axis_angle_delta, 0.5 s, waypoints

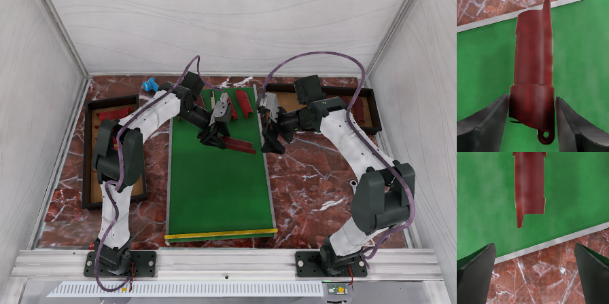R 330 -118 173, 17 74 -66, 97 -24 -1, 73. L 354 4 126, -24 -84 -49, -96 26 2, 41. Camera -182 6 952, 51 -1 -86, 0 -100 1

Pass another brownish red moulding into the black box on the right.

right position: 1.0 4.3 -4.6; rotation: -0.51 -0.54 0.67 0.2; gripper: 7.3
left position: 0.7 -0.6 0.4; rotation: -0.79 -0.37 0.49 1.9; gripper: 1.6
